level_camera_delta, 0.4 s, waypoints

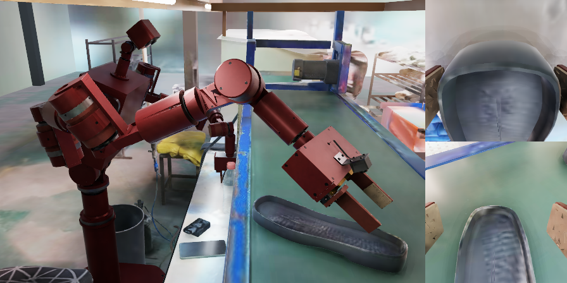R 248 282 467, 66 57 -48, -59 0 -81, 74. L 81 747 1505, 2 98 18, -99 -1 13, 69. Camera 768, 0 34 94, 100 0 0

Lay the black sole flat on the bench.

R521516485500498500500 L500500500500500500504
